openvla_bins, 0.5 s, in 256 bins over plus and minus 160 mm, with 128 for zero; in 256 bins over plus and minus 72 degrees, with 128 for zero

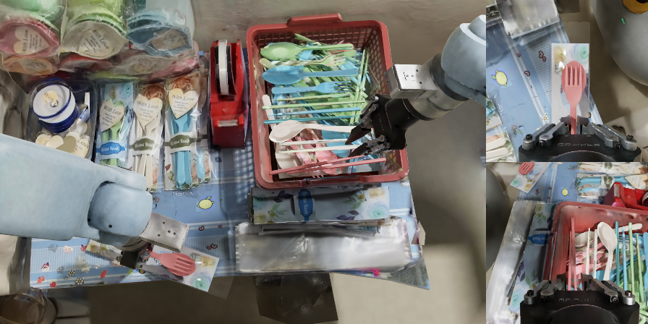R 182 -23 1017, -41 37 83, -17 -93 34, 22. L -163 156 1044, 0 34 94, -33 89 -32, 11. Camera 1078, 0 -34 -94

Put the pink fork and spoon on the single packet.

128 128 128 128 128 128 54 127 135 148 128 128 128 0
